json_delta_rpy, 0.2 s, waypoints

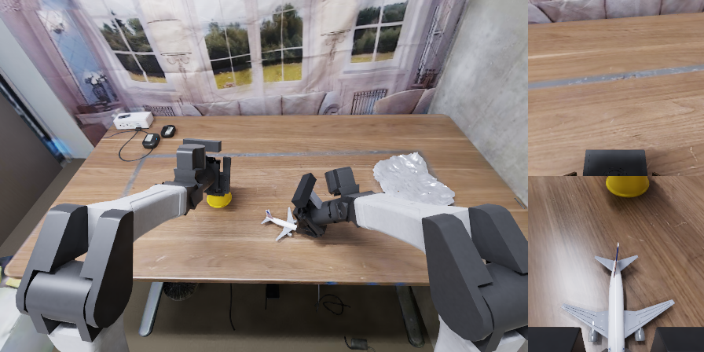R 407 -75 19, 29 68 -67, 92 -39 -1, 14. L 537 176 80, 85 -12 -51, -14 -99 -1, 72. Camera 23 15 645, 69 2 -73, 1 -100 -2

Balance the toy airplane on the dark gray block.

{"right": {"position": {"x": 1.8, "y": 3.8, "z": 27.5}, "rotation": {"roll": -0.1, "pitch": -0.5, "yaw": -0.3}, "grip": 0.00}, "left": {"position": {"x": -12.2, "y": 2.8, "z": 48.3}, "rotation": {"roll": 0.0, "pitch": -0.1, "yaw": -0.2}}}
